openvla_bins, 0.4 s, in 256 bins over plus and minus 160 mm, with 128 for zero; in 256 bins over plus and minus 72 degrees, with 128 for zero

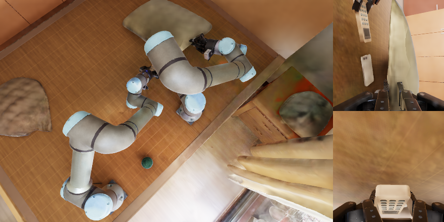R -84 -287 1185, 30 -51 81, -92 -39 10, 51. L 153 -423 1060, -78 -38 50, -28 -50 -82, 15. Camera 1141, 0 -25 -97

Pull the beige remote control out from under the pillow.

80 163 99 128 126 120 31 128 128 128 128 128 128 0
